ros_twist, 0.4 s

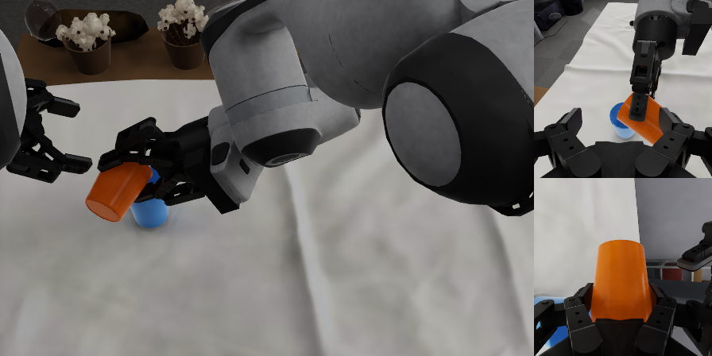R 529 198 133, 4 89 -46, 13 45 88, 59. L 548 245 199, 21 -77 -60, -97 -22 -6, 85. Camera -119 57 946, 61 -5 -79, -8 -100 0

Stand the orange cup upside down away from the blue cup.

right_twist: {linear: {x: 0.026, y: 0.000, z: -0.004}, angular: {x: 0.14, y: 0.62, z: -0.30}}
right_gripper: {position: 0.019}
left_twist: {linear: {x: 0.000, y: 0.000, z: 0.000}, angular: {x: 0.00, y: 0.00, z: 0.00}}
left_gripper: {position: 0.085}
